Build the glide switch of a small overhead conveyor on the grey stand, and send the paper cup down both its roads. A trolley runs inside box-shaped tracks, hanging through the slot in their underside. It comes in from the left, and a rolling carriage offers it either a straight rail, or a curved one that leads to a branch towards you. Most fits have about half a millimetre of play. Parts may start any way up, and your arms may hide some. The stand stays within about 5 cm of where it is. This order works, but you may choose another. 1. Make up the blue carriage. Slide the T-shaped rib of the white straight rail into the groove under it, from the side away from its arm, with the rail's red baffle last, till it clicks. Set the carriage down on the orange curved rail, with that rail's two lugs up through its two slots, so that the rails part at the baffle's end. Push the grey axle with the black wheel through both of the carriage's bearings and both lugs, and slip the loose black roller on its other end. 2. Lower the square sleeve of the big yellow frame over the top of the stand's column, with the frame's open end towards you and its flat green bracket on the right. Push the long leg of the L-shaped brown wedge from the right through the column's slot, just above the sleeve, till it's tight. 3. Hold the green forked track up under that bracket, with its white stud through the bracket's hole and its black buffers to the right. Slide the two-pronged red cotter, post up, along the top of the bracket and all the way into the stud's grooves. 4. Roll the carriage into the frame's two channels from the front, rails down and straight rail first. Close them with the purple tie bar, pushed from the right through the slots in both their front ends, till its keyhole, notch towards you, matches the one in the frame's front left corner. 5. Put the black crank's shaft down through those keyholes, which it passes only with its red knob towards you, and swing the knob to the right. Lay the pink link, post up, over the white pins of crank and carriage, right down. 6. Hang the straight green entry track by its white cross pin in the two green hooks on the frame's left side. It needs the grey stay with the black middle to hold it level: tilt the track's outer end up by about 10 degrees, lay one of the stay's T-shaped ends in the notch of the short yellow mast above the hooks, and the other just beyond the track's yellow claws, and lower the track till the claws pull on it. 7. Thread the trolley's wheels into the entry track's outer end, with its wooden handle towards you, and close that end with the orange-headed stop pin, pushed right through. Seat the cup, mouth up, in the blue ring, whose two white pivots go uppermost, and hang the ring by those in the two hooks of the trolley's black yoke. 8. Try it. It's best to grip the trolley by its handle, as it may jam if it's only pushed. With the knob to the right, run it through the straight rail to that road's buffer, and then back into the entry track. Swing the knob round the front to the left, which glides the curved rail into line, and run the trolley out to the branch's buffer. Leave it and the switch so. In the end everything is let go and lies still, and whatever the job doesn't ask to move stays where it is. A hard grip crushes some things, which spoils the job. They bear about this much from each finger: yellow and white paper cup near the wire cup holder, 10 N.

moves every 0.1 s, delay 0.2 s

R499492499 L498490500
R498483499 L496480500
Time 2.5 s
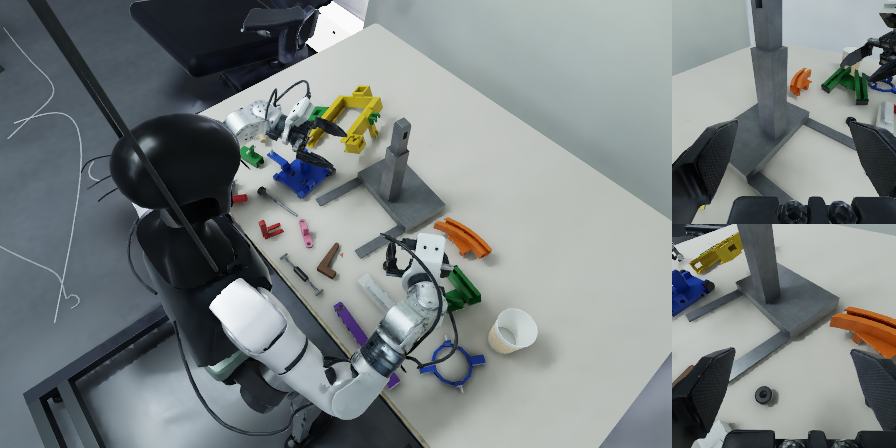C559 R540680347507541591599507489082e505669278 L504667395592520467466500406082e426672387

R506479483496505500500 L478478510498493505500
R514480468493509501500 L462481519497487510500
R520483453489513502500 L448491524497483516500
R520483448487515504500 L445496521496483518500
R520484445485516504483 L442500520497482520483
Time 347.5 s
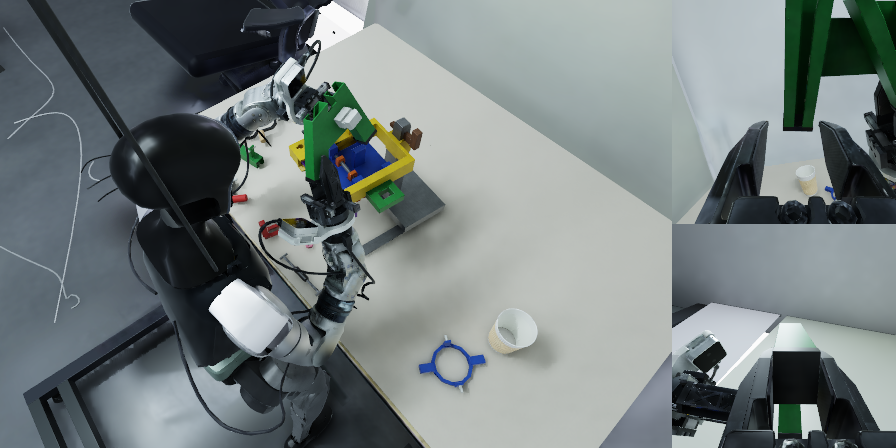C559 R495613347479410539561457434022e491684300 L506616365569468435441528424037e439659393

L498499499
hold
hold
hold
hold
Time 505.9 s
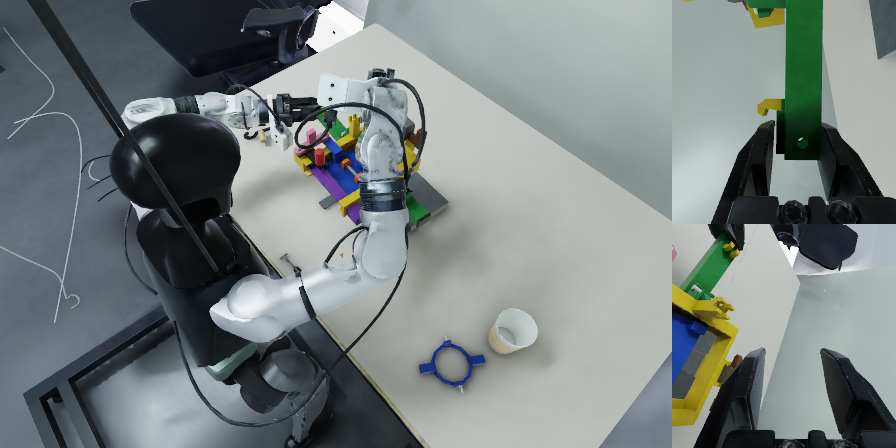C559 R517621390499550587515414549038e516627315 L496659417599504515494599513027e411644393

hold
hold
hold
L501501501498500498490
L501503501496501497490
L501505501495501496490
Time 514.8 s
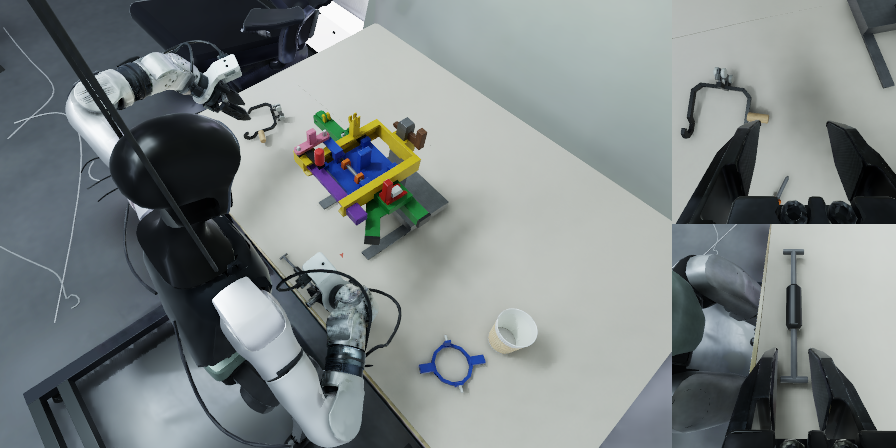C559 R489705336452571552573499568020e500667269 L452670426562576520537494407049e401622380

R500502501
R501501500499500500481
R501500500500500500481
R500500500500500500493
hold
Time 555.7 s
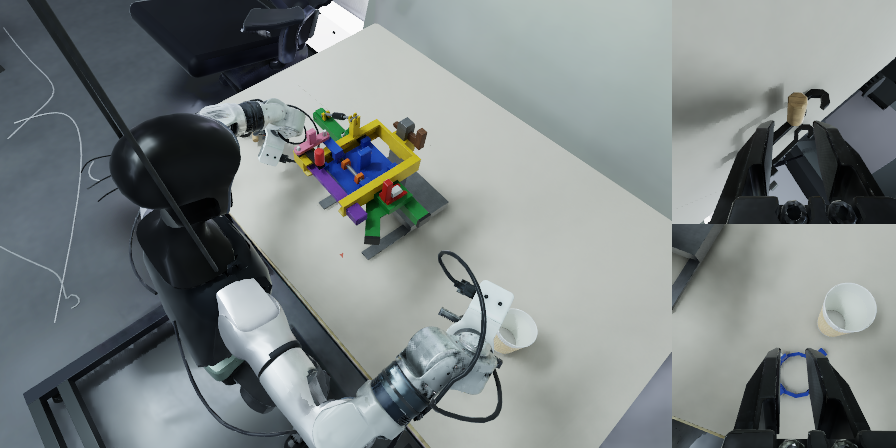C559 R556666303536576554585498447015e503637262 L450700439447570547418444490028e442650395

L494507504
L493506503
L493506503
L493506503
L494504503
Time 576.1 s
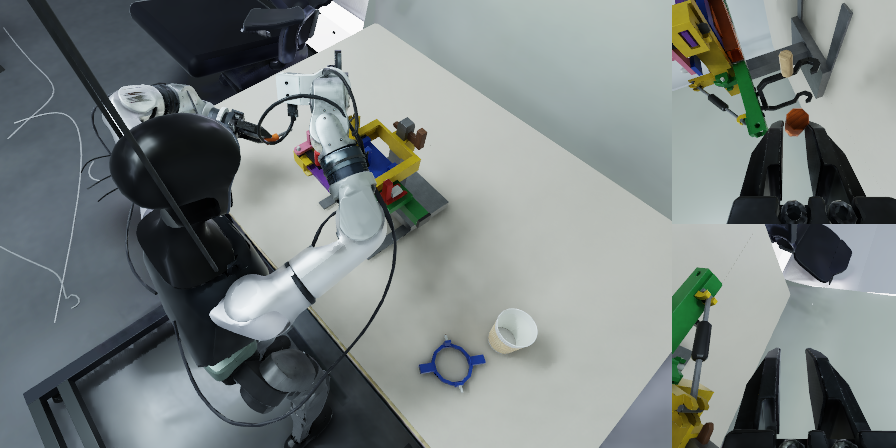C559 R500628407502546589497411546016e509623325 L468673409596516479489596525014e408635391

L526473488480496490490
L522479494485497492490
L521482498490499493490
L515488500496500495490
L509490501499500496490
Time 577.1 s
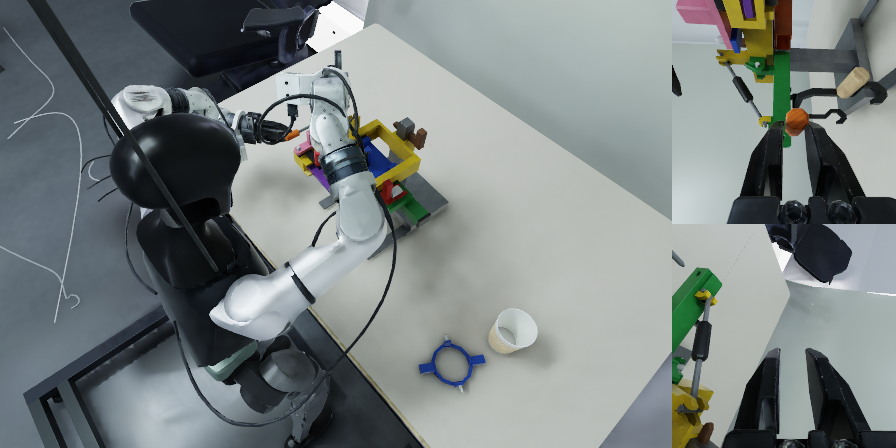C559 R500628407502546589497411546016e509623325 L478666405598502483497600498014e410635392

L503495501
L501498500
hold
hold
hold
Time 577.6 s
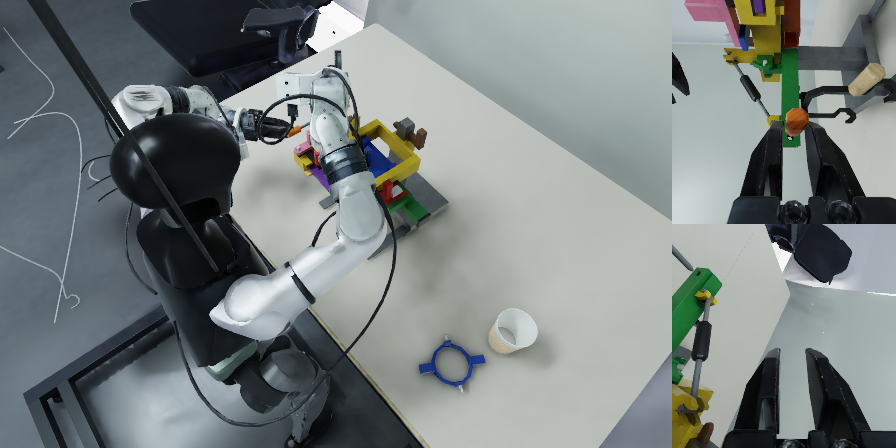C559 R500628407502546589497411546016e509623325 L479664406599500483500600499014e411635392

hold
L500500501
L501500502
L502501503
L502501504
L502500503
L502500503
L503499503
L504500504
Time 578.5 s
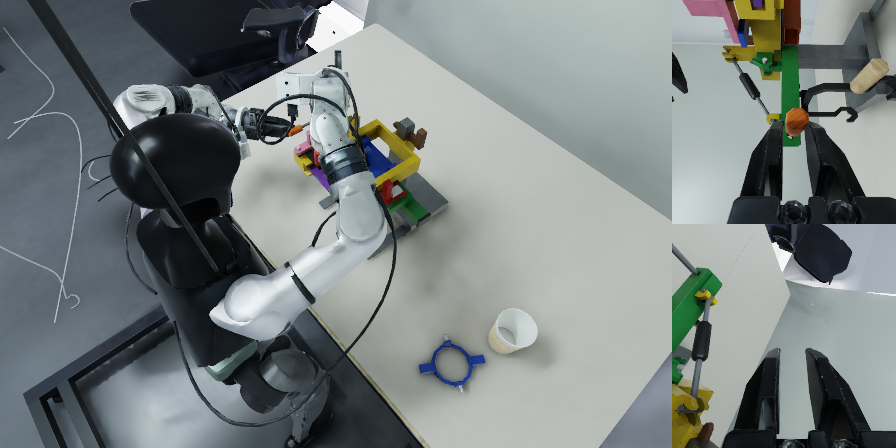C559 R500628407502546589497411546016e509623325 L480664407598500483500600499014e412636393

L504500504
L504500504
L506499504
L507500505
L507500506
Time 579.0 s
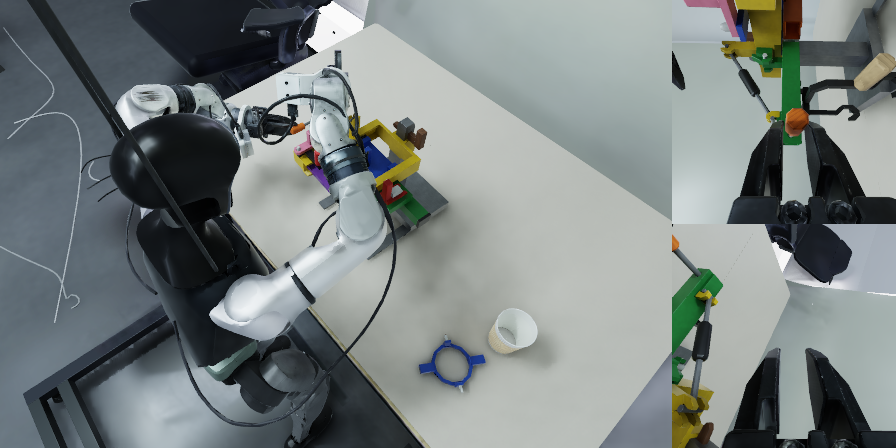C559 R500628407502546589497411546016e509623325 L482664408599500483500600499014e414636393

L507499506
L507499505
L505499504
L505500504
L506500505
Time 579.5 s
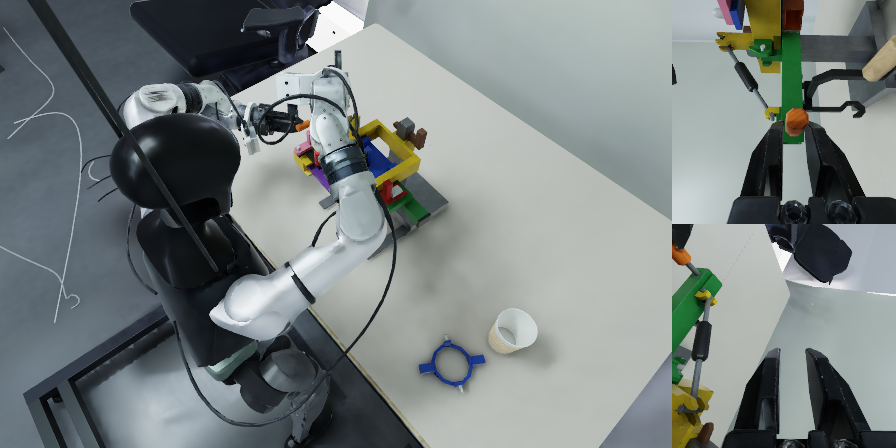C559 R500628407502546589497411546016e509623325 L485664410599500483500600499014e417637395

L507499505
L507499506
L508500505
L505500504
L503500502
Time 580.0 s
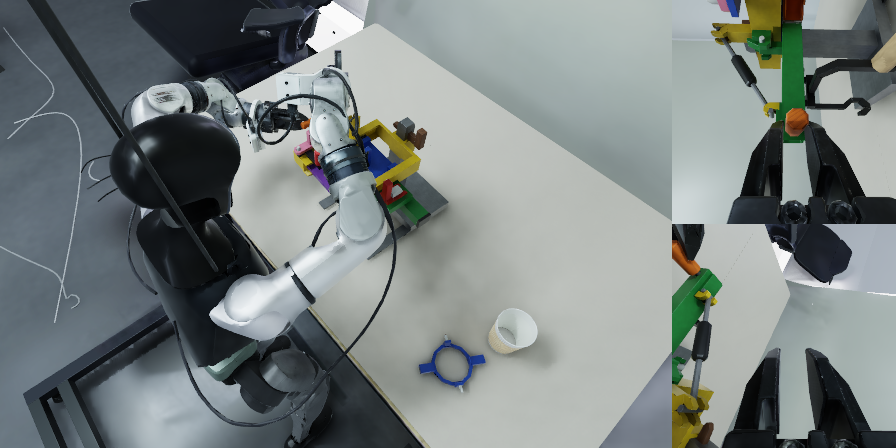C559 R500628407502546589497411546016e509623325 L488664412599500483500600499014e419638395

L500500500
hold
hold
hold
L500500499500500500514
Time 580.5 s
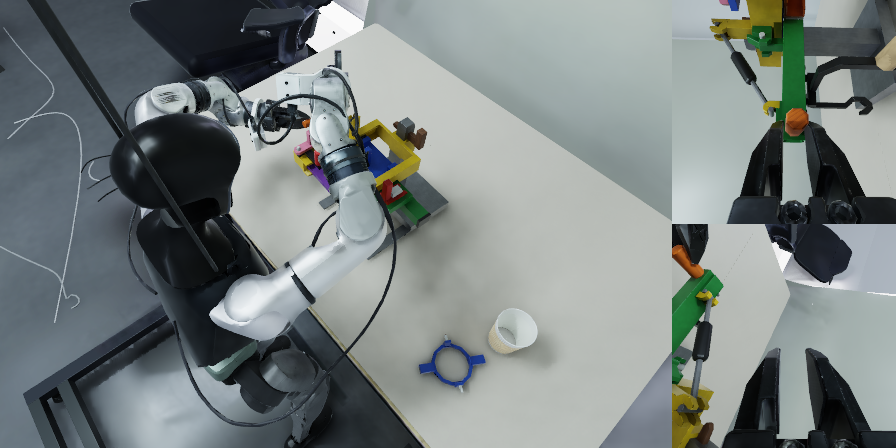C559 R500628407502546589497411546016e509623325 L488664413599500483500600499014e420639396

L500500499500500500512
L500500499500500500509
L501500498
hold
hold
hold
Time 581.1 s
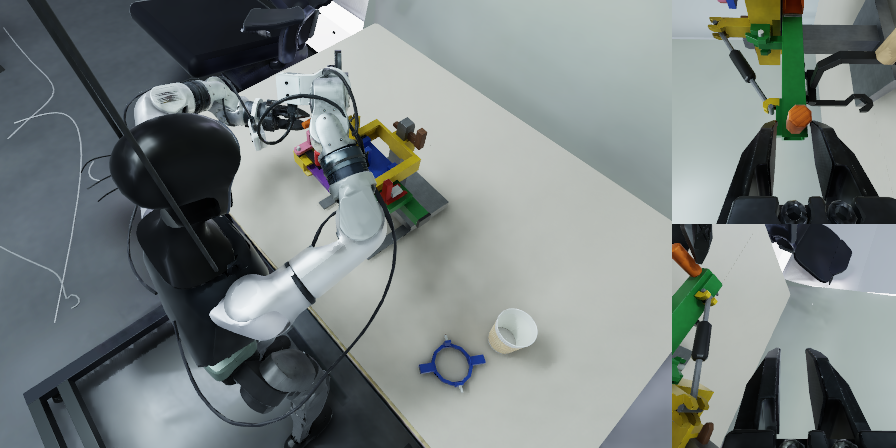C559 R500628407502546589497411546016e510624324 L488664413599500484500600500024e420639396

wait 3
R511497492501498496514 L499501500
R521494483502496492514 L497501500
R534495468501493485508 L495501500499500500500
R537498460499491480500 L493502501
R537503453496491476500 L491503501
R533508452494492475500 L490504501
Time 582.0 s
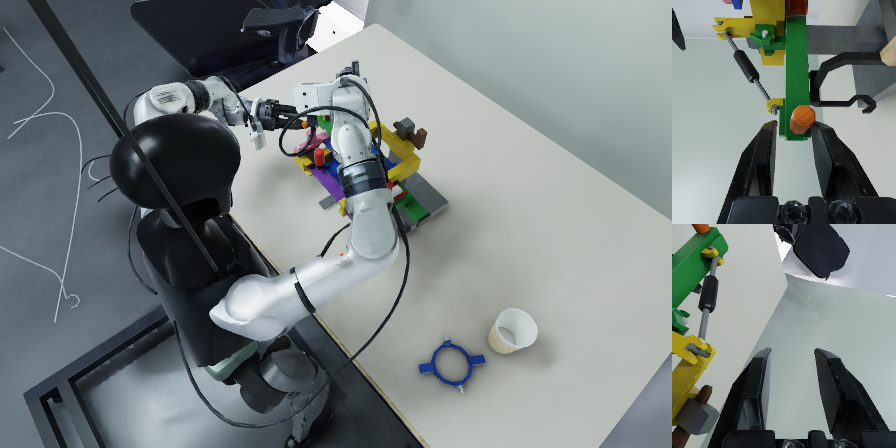C559 R513626397505544590482412544029e514624315 L487663413599498483501600499024e420638396

R530514450491494474500 L488504502
R528518449488495474500 L486504502
R525523449484496476500 L486501510502496499500
R524527449482497477500 L486497518504492498500
R525531448480500481500 L492486537507481495500
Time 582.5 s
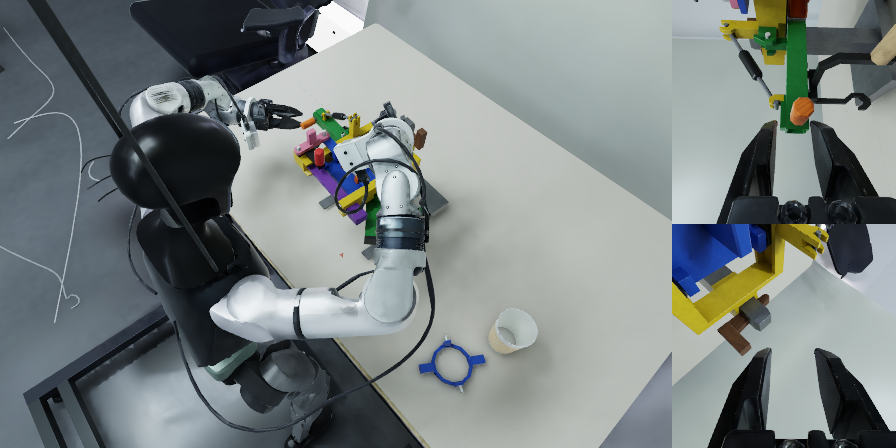C559 R528630374517551584448432552029e517624295 L483663413599498484502600498024e418638395

R526535448479502483500 L498475553510472492500
R523540452478503490500 L497470562507466491500
R524543452479504495500 L493469562503465491500
R522547455480506502500 L484471560496465492500
R521549456482508506500 L478474559492465493500
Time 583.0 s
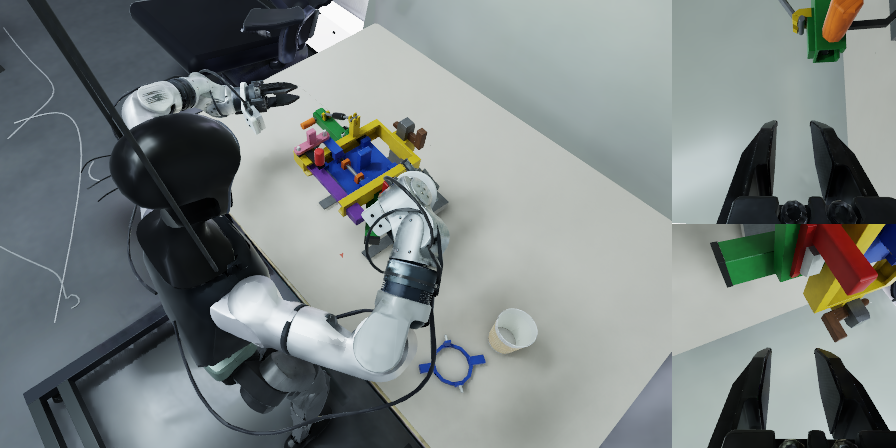C559 R540644352533568565438463569029e515625282 L481655433597489520509599510024e414637394

R518551457483510510500 L469480556486466494500
R516551456484511512500 L463486553482467493500
R512551455485511514500 L459495545477470493500
R509549453486512514500 L459502537474472493500
R505547449486512514500 L461510527471476494500
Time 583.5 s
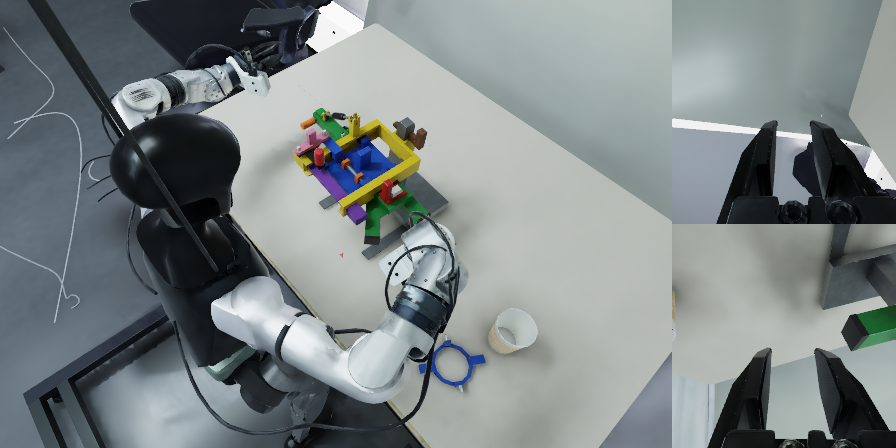C559 R548664333531586541453476585029e513627277 L468648457574493567515599495024e410634391

R503546447486512514500 L463515519469479494500
R499544446486512513500 L468522508467483493500
R496543445485512513500 L473525499466486492500
R492540444485512513500 L481528488464491492500
R489538443486512513500 L485528482464493492500
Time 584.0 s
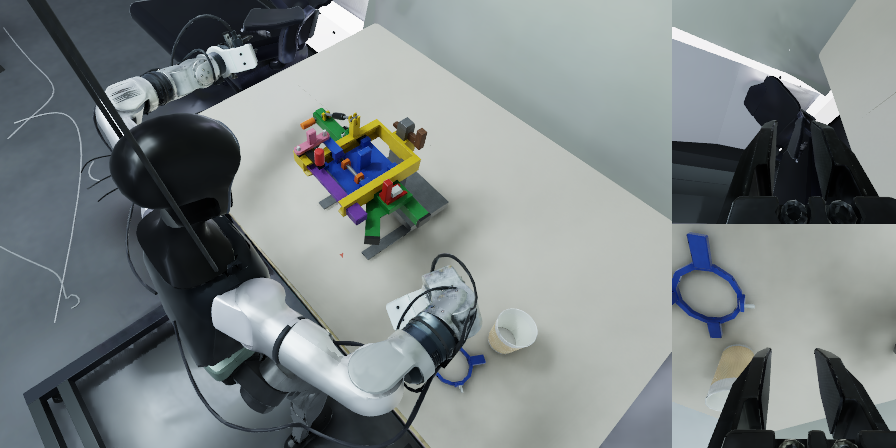C559 R549683311518597518472488595029e512630275 L452655464550524583530585457024e406632388

R490533456489509509500 L493527472463497492500
R494529469493507506500 L497526466463499492500
R497518484496504503500 L501522457463501492500
R498510491498502502500 L505519452464503492500
R498504494 L509513445464506492500
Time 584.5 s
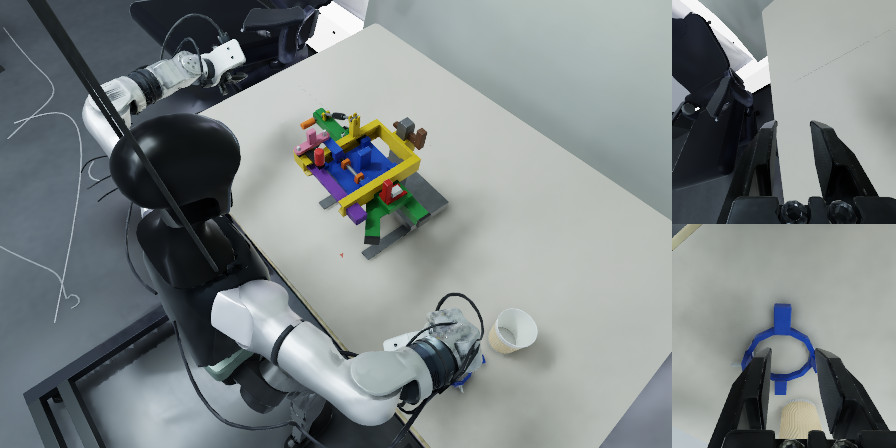C559 R546696296507600503483498599029e512632273 L448667452550560562543546422024e402630385

R498504494 L510510441464508493500
R498503494 L509504449470508494500
R497503494 L507501458477507496500
R497503495 L504499477488504498500
R498502497 L501499490495501500500
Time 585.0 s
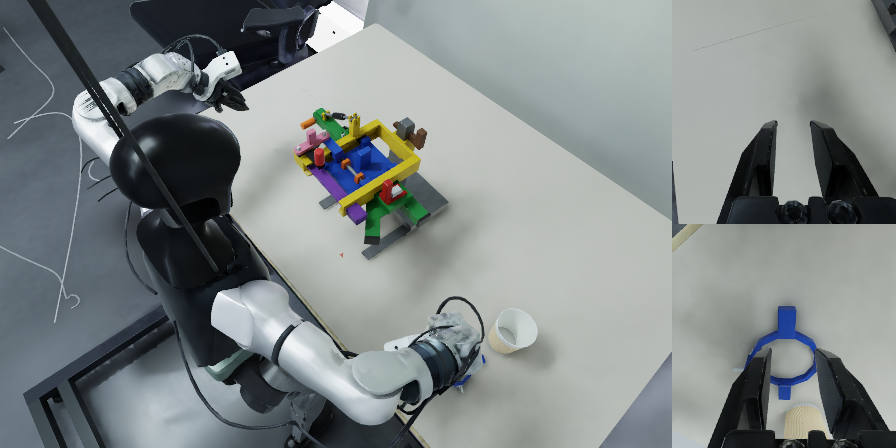C559 R546697295507600503484499599029e512632273 L451670429561575524538499407024e399629382

R499501499 L500500498
hold
hold
hold
R501506500
